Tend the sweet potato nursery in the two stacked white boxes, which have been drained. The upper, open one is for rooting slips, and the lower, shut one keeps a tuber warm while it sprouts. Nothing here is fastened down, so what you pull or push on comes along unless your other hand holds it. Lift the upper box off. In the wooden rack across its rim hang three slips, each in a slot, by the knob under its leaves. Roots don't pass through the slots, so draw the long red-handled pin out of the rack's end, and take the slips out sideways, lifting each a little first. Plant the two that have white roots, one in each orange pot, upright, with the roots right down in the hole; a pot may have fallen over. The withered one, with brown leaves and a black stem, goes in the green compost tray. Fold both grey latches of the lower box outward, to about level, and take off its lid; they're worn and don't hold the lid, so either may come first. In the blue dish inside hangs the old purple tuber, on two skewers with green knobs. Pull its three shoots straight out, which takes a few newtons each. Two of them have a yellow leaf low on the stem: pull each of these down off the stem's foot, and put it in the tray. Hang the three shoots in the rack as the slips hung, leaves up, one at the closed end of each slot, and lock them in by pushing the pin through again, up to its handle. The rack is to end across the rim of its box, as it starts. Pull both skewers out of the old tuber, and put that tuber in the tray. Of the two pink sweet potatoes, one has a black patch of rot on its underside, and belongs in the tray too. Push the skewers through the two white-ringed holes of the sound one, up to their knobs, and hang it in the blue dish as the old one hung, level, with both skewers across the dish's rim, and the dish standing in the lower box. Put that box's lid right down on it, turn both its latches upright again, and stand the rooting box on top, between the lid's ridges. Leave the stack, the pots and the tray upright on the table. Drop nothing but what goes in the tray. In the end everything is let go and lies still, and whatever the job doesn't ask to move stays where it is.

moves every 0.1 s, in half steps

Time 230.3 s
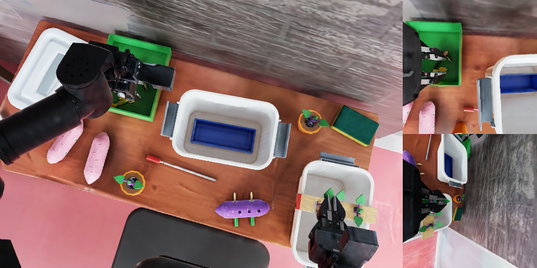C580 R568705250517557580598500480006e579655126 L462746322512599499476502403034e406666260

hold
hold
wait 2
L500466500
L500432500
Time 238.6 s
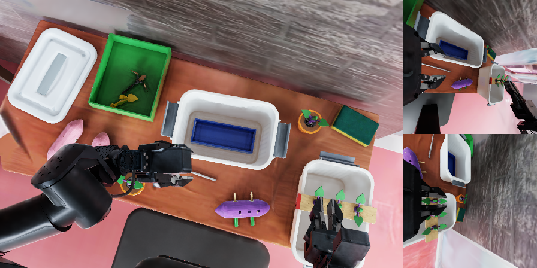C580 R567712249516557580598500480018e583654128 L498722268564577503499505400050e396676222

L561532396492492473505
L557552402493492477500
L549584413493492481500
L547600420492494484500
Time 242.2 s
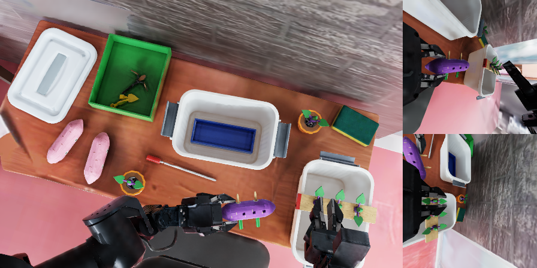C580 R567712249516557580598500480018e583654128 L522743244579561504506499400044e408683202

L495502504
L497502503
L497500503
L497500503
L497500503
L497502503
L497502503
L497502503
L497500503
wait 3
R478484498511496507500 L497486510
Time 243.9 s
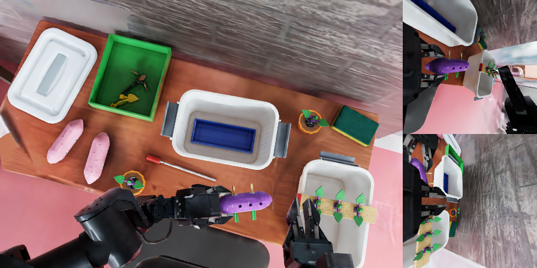C580 R553705249502540591599512492018e580652124 L519735249577564504505500400044e407683204

R378528484529482519500 L490422547503498501490
R381536489529482519500e426554507 L488424547501498504490
R382538493529482519500e421560517 L488422547
R413536496520490514500 L492438541
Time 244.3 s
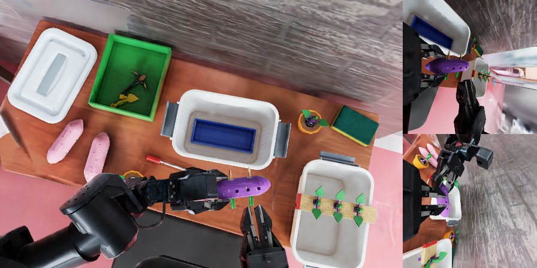C580 R527712246484517597596526511018e567661125 L516719258575566504506500400044e407684211

R438532500514494508500 L496456529
R469516503508496504500 L499478513
R488506502 L501490508
hold
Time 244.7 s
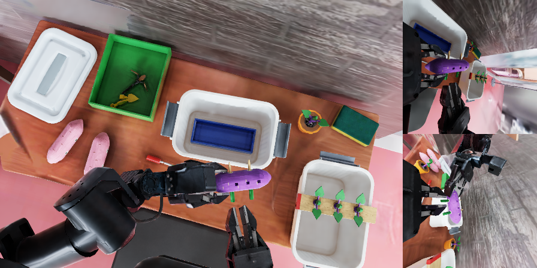C580 R521715246481512597595528515018e562666128 L515715260576565505506501400044e407684213

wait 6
R496502518501494502500
R492504535503488503500
R496502540504492500500
R496502534
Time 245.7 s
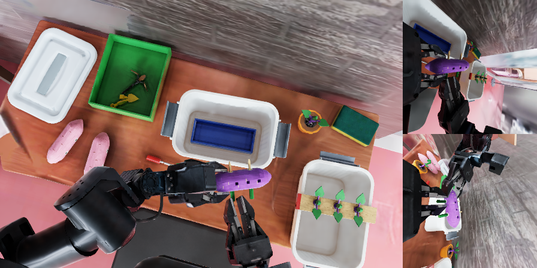C580 R520715252476511596594529520018e563669132 L515715260576565505506501400044e407684214

R496502518500500500482
R498500507501500502482
R501502502500500500490
R500500500500500500492
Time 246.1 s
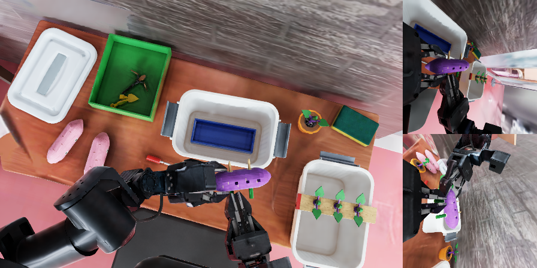C580 R519715254476510597594529520009e562670133 L515715261575565505506501400044e407684214

R500500500500500500492
R500500500500500500492
R501508485498502501492
R500516470
R500524455
R501528446
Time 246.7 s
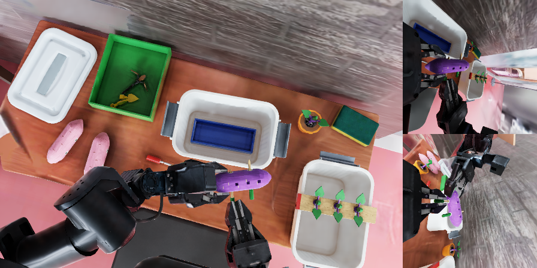C580 R520717248477509597594529519009e562669131 L515715260576565505506500400044e407684214

R504530437
R504532432
R504528443
R505522456
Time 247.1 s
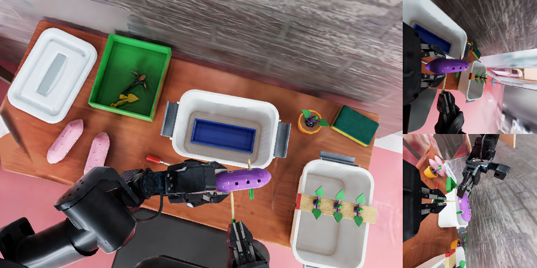C580 R520722237477510597594530519009e562666128 L515715260576565505506501400044e407684214

R503512475
R500506489
hold
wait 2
R504520505490498491492
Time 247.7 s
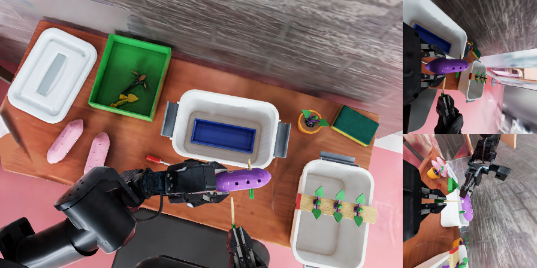C580 R520724235477513596594529519009e562665128 L515715260576565505506501400044e407684214

R509540512482498481492
R516566526474498471492
R520590535468500465492
R523596545469500463492
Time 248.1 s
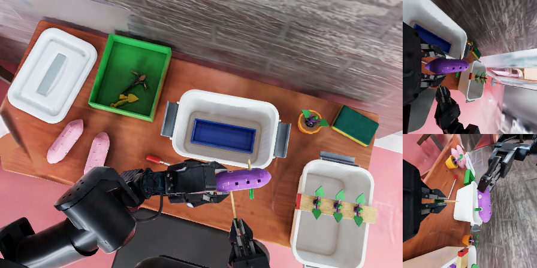C580 R523741239480538590598511516009e563667130 L515715260576565505506501400044e407684214

R522596547470500466492
R516570537484500480492
R507546523495500491492
R501542508
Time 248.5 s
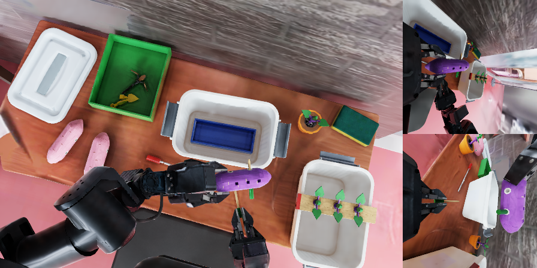C580 R526755244486550586599500516009e560673136 L515715260576565505506501400044e407684214

R500538504
R499522503
R499508503
hold
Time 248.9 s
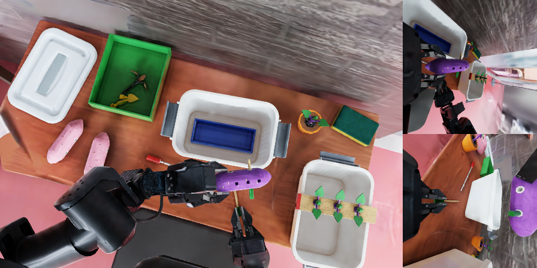C580 R526759244486550586599500516009e559675138 L515715260576565505506501400044e407684214

hold
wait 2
R500502500500500500515
R500502500500500500515
R499502498500500500512
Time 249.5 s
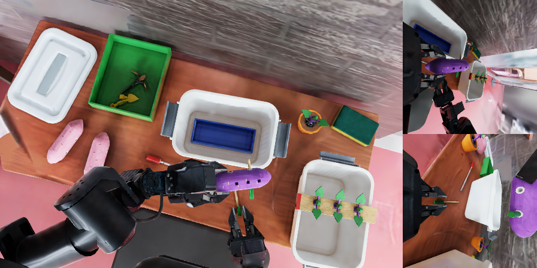C580 R525759245486550586599500516020e559675138 L515715260576565505506501400044e407684214

hold
hold
hold
hold
R502478499 L497500499
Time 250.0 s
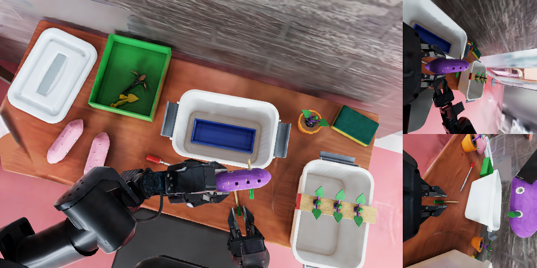C580 R525759245486550586599500516022e559675138 L515715260576565505506501400044e407684214

R502456499 L497502499
R497412503512502510500 L487510499
R492384507523502521500 L474516499498500501490
R484370508533500530500 L458528501496498500490
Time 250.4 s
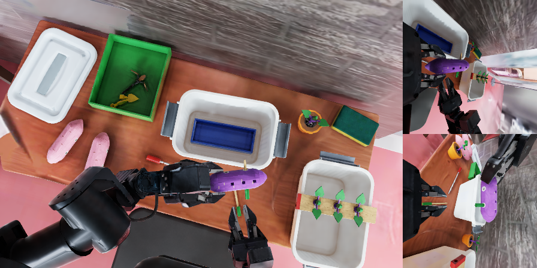C580 R525744246484542589599506515022e562671133 L513716260576565505506500400044e405683212

R479364512539502536500 L453530501495500498490
R482398509531502531500 L455532500
R483430506524500523500 L464524501
R491464505512500510500e486500497 L480514499
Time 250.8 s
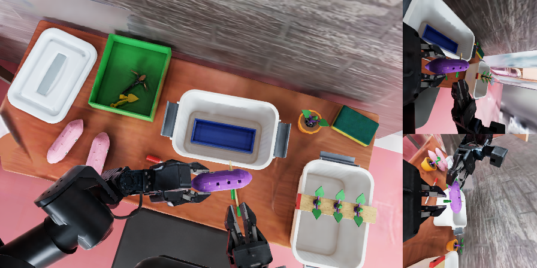C580 R521722248477516596595524518022e562668130 L505721261577564503506498400044e399679207

R497490503e488500496 L492508501
R503496501
R501494502
R501494502
R501494502
R500494500
R500494500
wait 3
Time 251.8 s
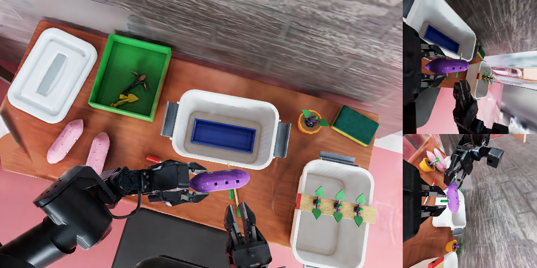C580 R521721248478515596595524518022e561668130 L504721261577564503506498400044e398679207

hold
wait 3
R496504518501502502500
R492508535503502503500
R490508540
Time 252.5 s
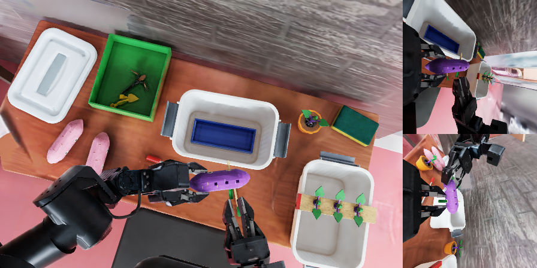C580 R520721251478514597595525518022e559670132 L505721261577564503506498400043e398679207

R493504537
R495502521500500500478
R498502507500500500478
R498502501500500500487
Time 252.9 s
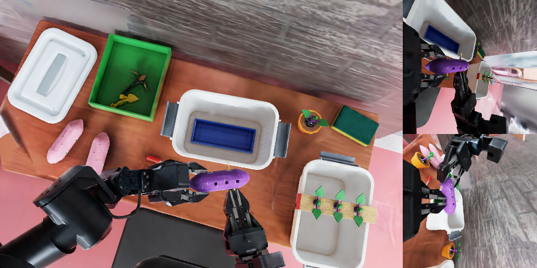C580 R519722255478513597595525518009e558673134 L504722261577564503506498400043e398679207

R498504501500500500492
R498502501500500500492
R498502501498500501492
R499510485498502501492
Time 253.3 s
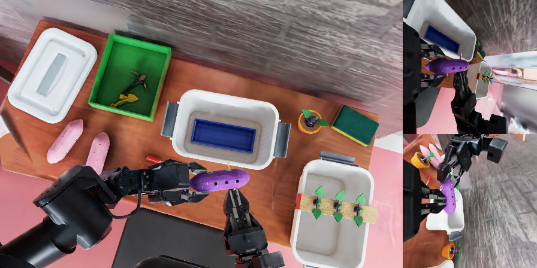C580 R519722255478513597595524518009e558673135 L504722261576564503506498400043e398679207

R498518471496506501492
R498526454496504501492
R499528445
R502530437
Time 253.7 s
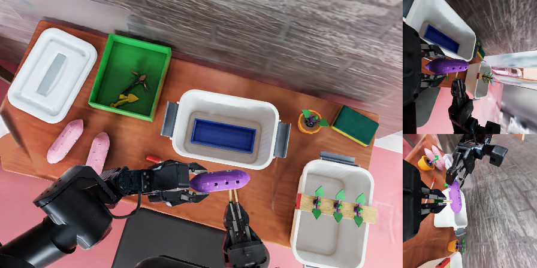C580 R519725247481513597595525515009e557671132 L505721260577564503506498400043e398679207

R504530432
R504526443497496499492e515488490
R505524456e515494494
R504514477
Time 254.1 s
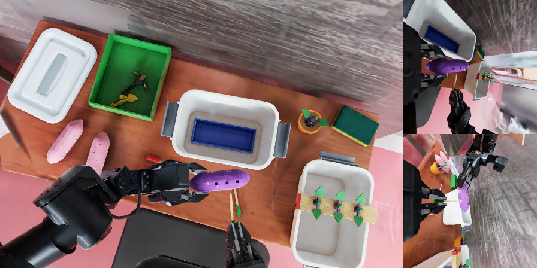C580 R520729237479513597595525517009e559668130 L504722261577564503506498400043e398679207

R501508491
hold
hold
L490478514500502504490
L481458529501504508490
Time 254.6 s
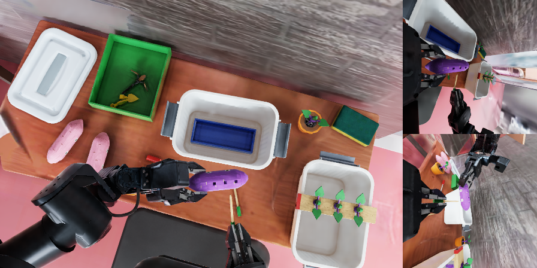C580 R520729236479514597595525517009e559668129 L504721261575566502505496400043e398679208

L472424556507506512490
L464408569508508516490
L460408586513510517490
L455422590513510517490
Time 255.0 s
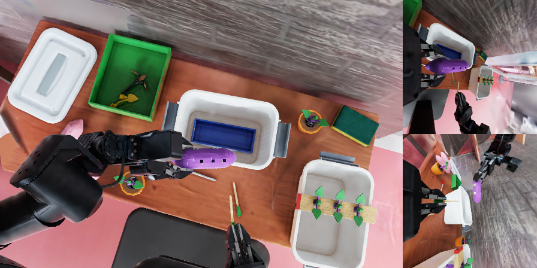C580 R520729236479514597595525517009e559668129 L496706272568574499499500400043e397677226

L447448599511508517490
L443468605509508518490
L437492611510508520490
L432506615510508520490
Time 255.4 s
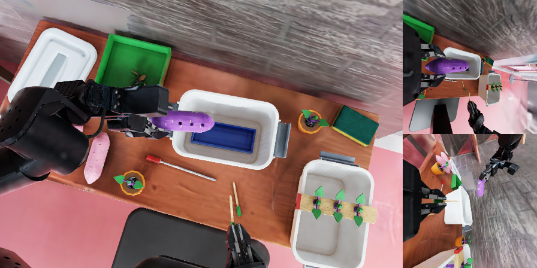C580 R520730236479514597595525517009e559668129 L483699294556583500491506401043e392666244

L431516611508508521490
L431516611507508519490
L431514611507508519490
L429514612506506521490
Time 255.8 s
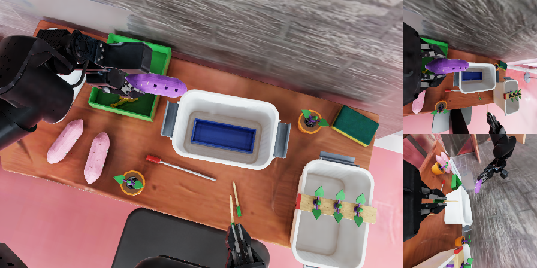C580 R520730236479514597595525517009e559668129 L470703316545589500483509402043e391659253

L433524606505506519490
L438532602506508517490
L444554589504506516490
L449568581503504514490
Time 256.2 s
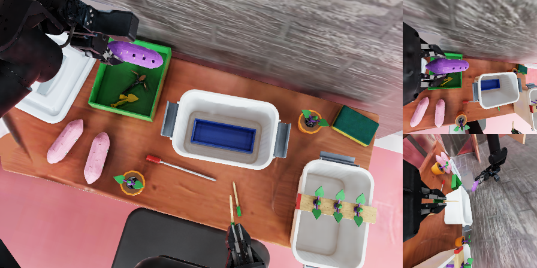C580 R520730236479514597595525517009e559668129 L457711336534594502476510403043e396656261

L456586570502504512490
L459594567502504512490
L471592547501504508490
L480586531
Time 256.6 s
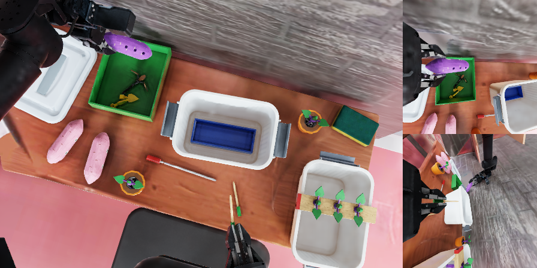C580 R520730236479514597595525517009e559668129 L450729347528596503472511405043e405658267

L490580514
L496576501
L501544497
L499516498
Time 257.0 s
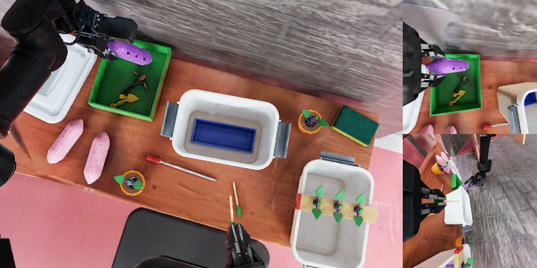C580 R520730236479514597595525517009e559668129 L449741348527596503473510404043e411661269

hold
hold
hold
L502502499501500502514
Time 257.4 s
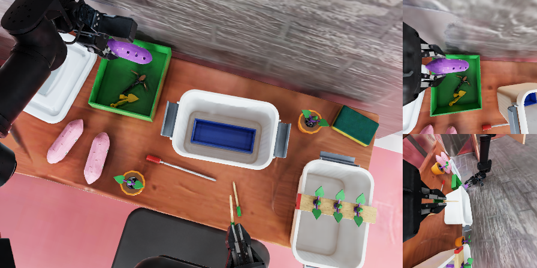C580 R520730236479514597595525517009e559668129 L449741349527596503473511404043e412660269

L501500497501500502512
L501500497500500500510
L497504497
L495504498
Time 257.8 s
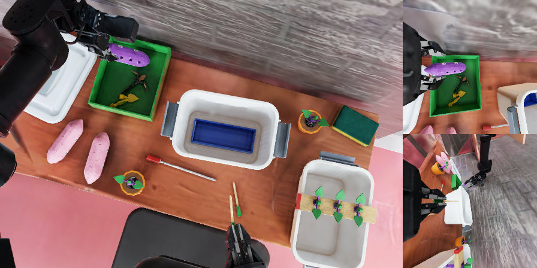C580 R520730236479514597595525517009e559668129 L450740349527596503473511404054e411660269

L497502497
hold
L497470499
L497440497
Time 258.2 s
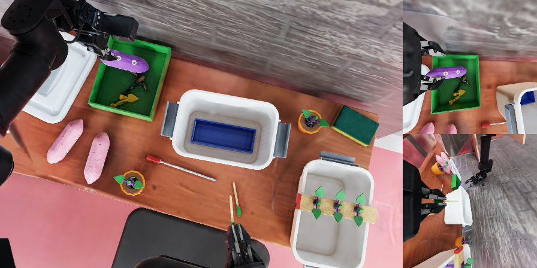C580 R520730236479514597595525517009e559668129 L450736348527596503473510404054e410660268

L499426503
L498434501
L497462499
L498488501
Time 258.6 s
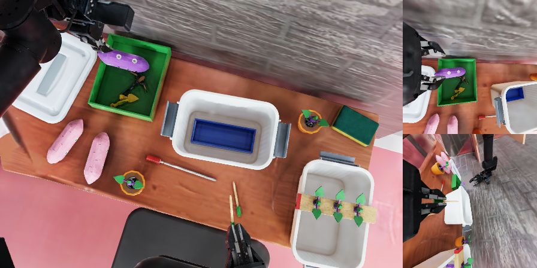C580 R520730236479514597595525517009e559668129 L450726349527596503473511404054e405657268

hold
hold
hold
hold
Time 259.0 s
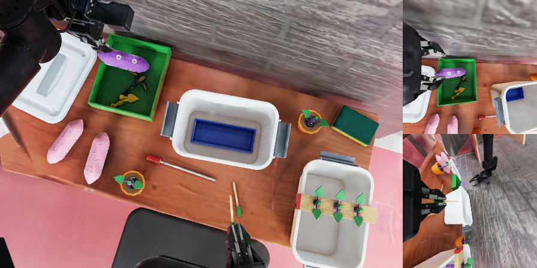C580 R520730236479514597595525517009e559668129 L450726349527596503473511404054e405657268

hold
L495520491496494506500
L492540486492490514500
L493568475490486519500
L492580473489482521500
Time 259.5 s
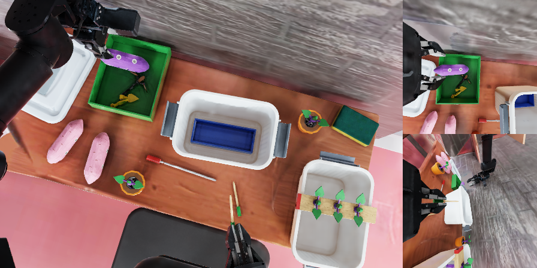C580 R520730236479514597595525517009e559668129 L447735346517599501481504402054e409660268

L494576479490488514500
L500564487496496506500
L499552496
L501550497
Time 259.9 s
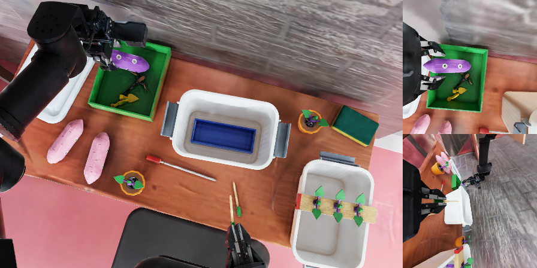C580 R520730236479514597595525517009e559668129 L447748344512599498485500401054e415663268

L502530499498500501460
L500508500498500501460
L501496504500500500460
L501498502503500501460
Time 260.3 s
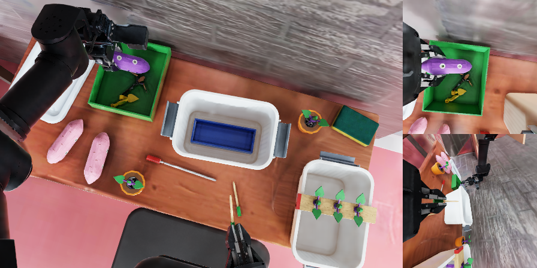C580 R520730236479514597595525517009e559668129 L447750344512599498485499401042e417664269

L501498502503502501460
L500500500500502500460
L509496501498500494490
L520492503497500486490
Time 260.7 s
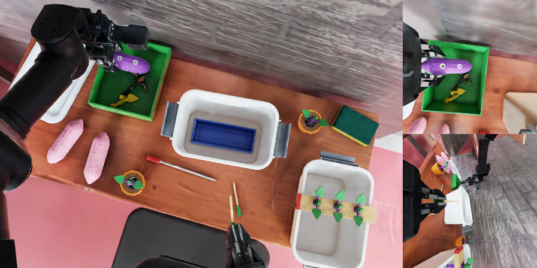C580 R520730236479514597595525517009e559668129 L448750343515599497485499401042e418664269

L534500506497500475490
L533510507498498471490
L518522504496498467490
L505524507497498469490
